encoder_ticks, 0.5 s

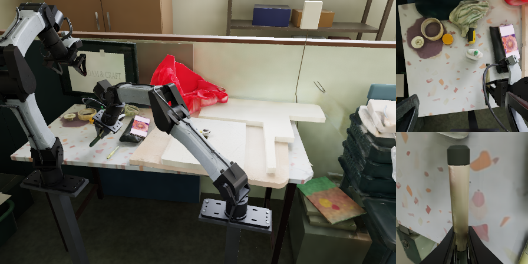R joints 64 150 139 -48 -11 68, 243 263 57, 6 53 -84, 0 -85 -53, 14. L joints 14 78 98 -85 6 11, 273 357 302, 46 -1 -89, 1 -100 1, 98. Camera -603 -332 630, 84 19 -50, 23 -97 1
2780,3750,3628,1498,1927,2822,14,2204,2930,3168,1085,2121,2173,98

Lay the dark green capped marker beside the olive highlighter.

2785,3788,3621,1508,1916,2822,6,2204,2930,3168,1085,2121,2173,98
